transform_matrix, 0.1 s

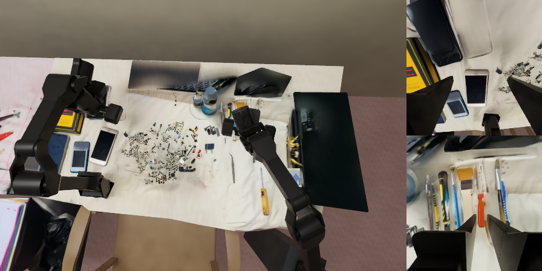R 422 -24 43, 46 8 -88, 20 -98 2, 17. L 247 480 111, -3 -1 -100, 9 -100 1, 85. Camera 160 52 912, 19 7 -98, 37 -93 0
right matrix: 0.862 0.202 0.464 0.422 0.189 -0.979 0.076 -0.024 0.470 0.022 -0.882 0.043; gripper: 0.017
left matrix: 0.995 0.092 -0.031 0.247 0.091 -0.996 -0.010 0.480 -0.032 0.007 -0.999 0.111; gripper: 0.085

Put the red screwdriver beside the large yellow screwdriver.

right matrix: 0.859 0.218 0.463 0.431 0.196 -0.976 0.096 -0.023 0.473 0.009 -0.881 0.032
left matrix: 0.995 0.092 -0.031 0.247 0.092 -0.996 -0.010 0.480 -0.032 0.007 -0.999 0.111; gripper: 0.086
